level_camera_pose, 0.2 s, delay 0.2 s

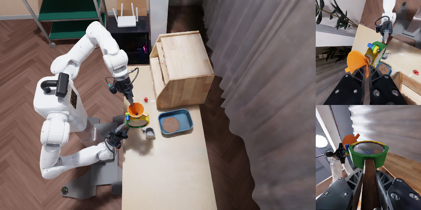R -187 1180 470, 62 -62 48, 68 73 7, 24. L -133 968 515, 23 85 -47, -43 53 73, 3. Camera 1431, 1 89 46, 100 -1 0
R453795368562438548568573507024 L467742379523585453457553573003

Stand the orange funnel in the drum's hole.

R453795368562438548568573507000 L467742379523585452457553573038
